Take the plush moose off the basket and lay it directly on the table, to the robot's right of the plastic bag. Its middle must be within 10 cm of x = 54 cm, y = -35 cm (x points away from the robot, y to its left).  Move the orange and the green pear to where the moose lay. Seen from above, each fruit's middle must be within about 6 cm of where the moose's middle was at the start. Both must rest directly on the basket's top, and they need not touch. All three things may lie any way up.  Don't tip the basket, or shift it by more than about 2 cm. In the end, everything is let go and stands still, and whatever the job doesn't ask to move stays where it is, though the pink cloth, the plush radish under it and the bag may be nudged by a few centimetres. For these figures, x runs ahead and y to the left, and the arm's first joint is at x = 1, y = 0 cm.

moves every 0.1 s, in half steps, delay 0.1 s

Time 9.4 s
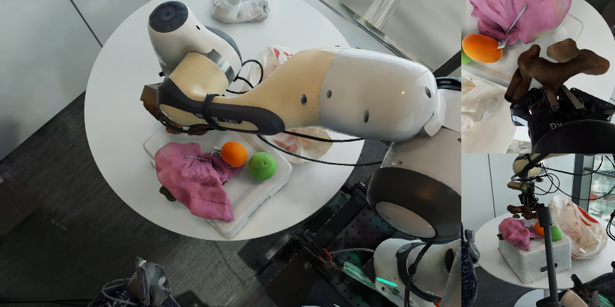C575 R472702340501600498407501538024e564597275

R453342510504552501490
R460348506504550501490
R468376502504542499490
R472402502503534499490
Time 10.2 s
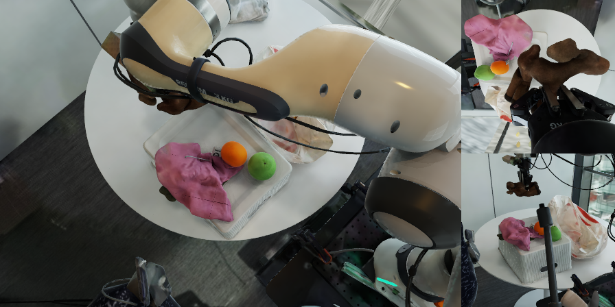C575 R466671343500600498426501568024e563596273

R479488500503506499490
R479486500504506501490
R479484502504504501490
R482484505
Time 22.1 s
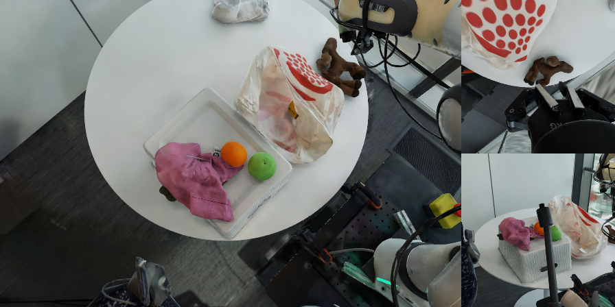C575 R591710392504600498496502600052e593589288

R462406396492496487505
R454396387490494484500
R443384381492492485500
R432382378492490485506
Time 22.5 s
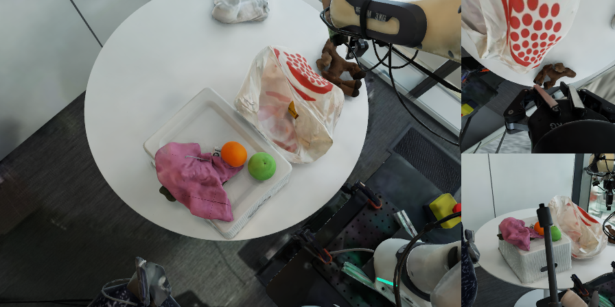C575 R581698381509600495491505599057e593580277

R432386376494490486506
R441406387494494486509
R452424399496496486505
R461440410495496488500
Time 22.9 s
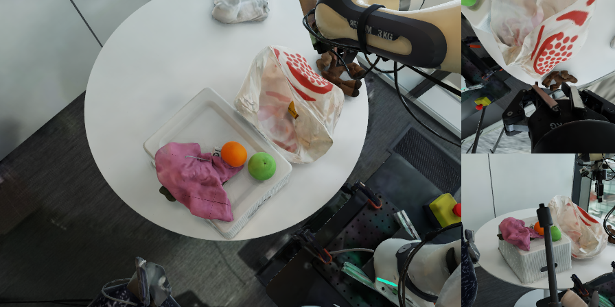C575 R568685368513599493485509598064e594573266

R481458433497498489500
R480462437497498489500
R474462435498498487500
R464458428498498487500
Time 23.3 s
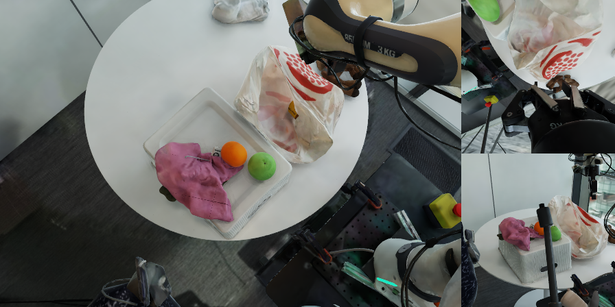C575 R559678357516598492481512597067e596570260

R473462439500498487500
R469462440500498487506
R469466440500498487506
R462466434500498487505
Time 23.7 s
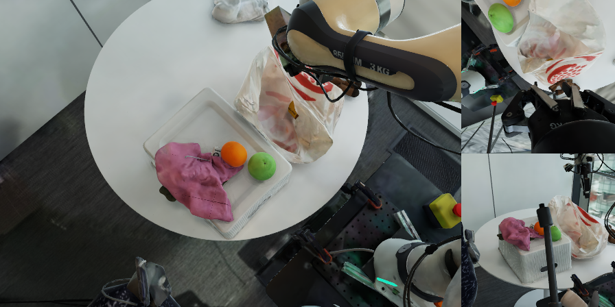C575 R550674348519598490478514596070e596569257

R473468447500498487500
R468470448500498487500
R466472449500498485500
R457472444500498485500
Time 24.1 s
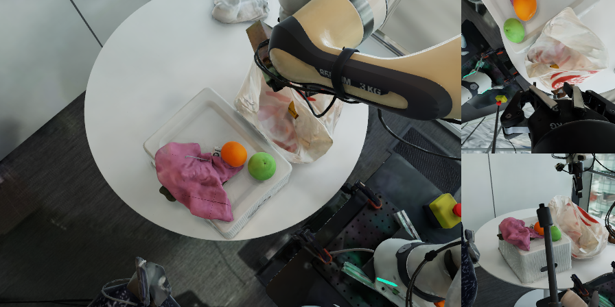C575 R542672339521597489474516595073e595569255

R466474456502500486500
R461478456502500486506
R459480458502498486506
R452482453500498485505
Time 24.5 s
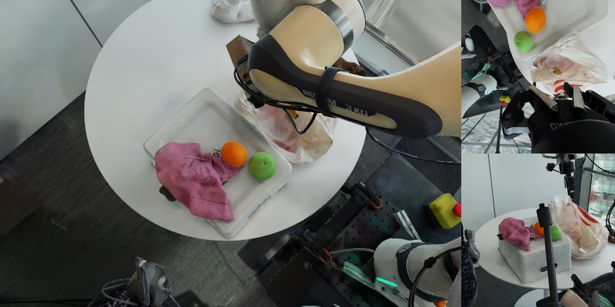C575 R533671330524596489472518594076e593569254

R461486465502498486500
R455490463502500486500
R451490462500500485500
R444490457500498485500
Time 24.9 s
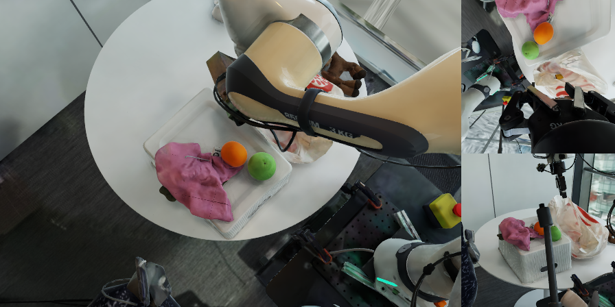C575 R524670322527596489468520593079e591570253

R454490467500500487500
R449490463500500487506
R446490460500500487506
R437490455500500487506
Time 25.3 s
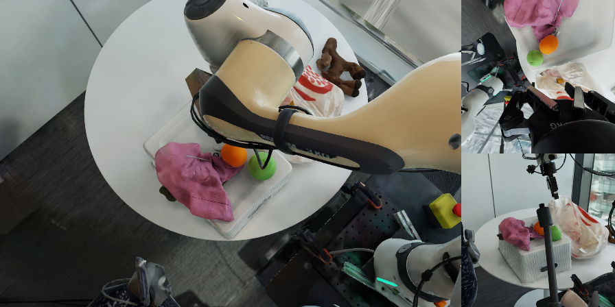C575 R516670315531595490465521591081e586571253

R447490462499502489500
R443496461499502489500
R441502460498502487500
R434508456498500487500
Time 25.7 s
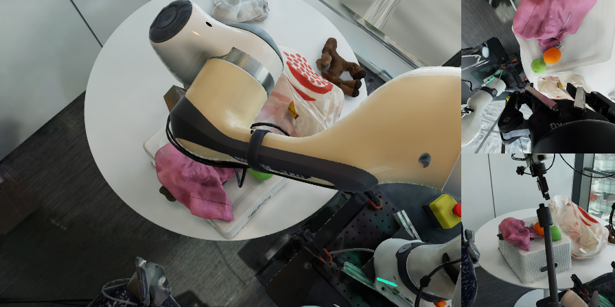C575 R507670308534594490462523590085e581574253

R444506465499502489500
R450530480499500489500
R458550493500500487500
R462566501498500487500
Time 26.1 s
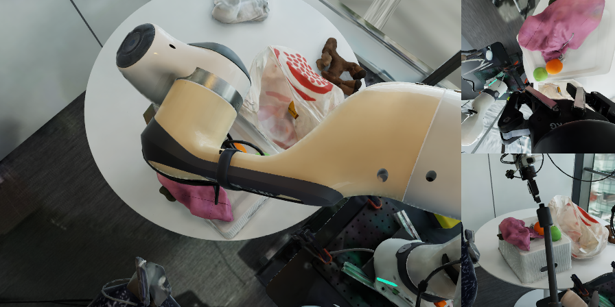C575 R498673301536593490460526588085e574577253

R471554505499502489500
R481554515499502489500
R489548522501500492500
R494542525502500494500
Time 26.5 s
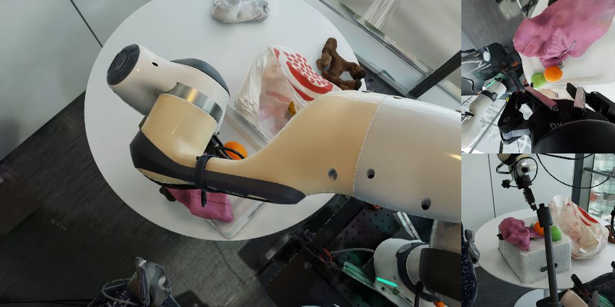C575 R495682301540591489459529587085e567582256

R497538529502498494500
R499530529
R501520530
R501516530
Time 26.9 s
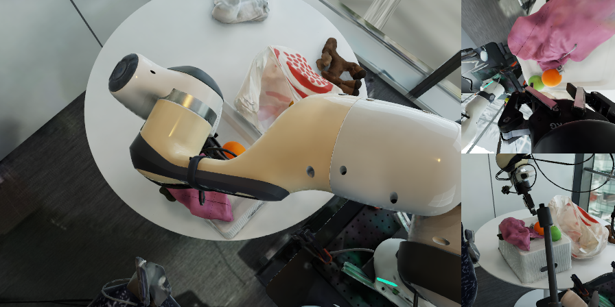C575 R494689301542590488459531586085e564586257

R502512528
R502512528503500497500
R504512528
R504514528
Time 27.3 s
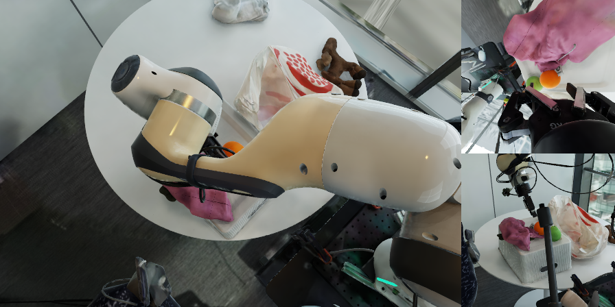C575 R494692303543590488459531586085e562588258

R504512527503498497500
R503506524
R502502521
R502498521
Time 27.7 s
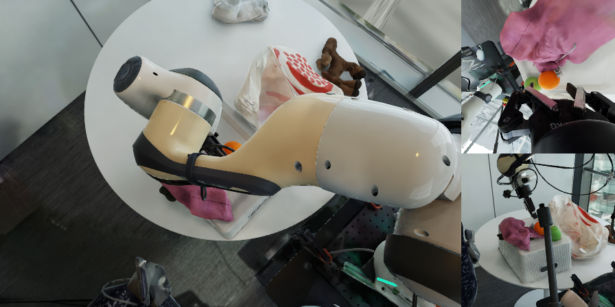C575 R494695304543589487458532585085e562589259

R502496521
R502494521505502497500
R504494520505502497500
R505496518
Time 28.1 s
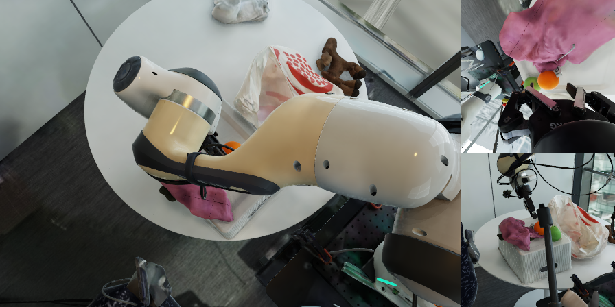C575 R494695304543589488458532585085e561589259

R505498512
R504498508
R504498501
R503498499
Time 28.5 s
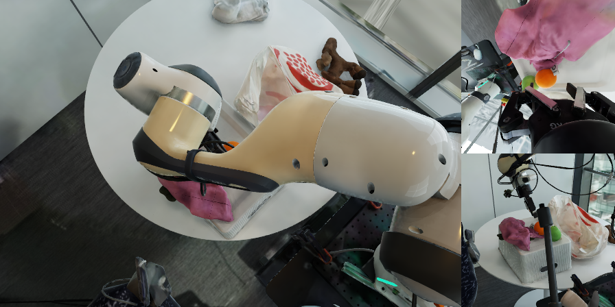C575 R494695307543589489458531586085e561589259

R503496497
R503496497
R501498496
hold
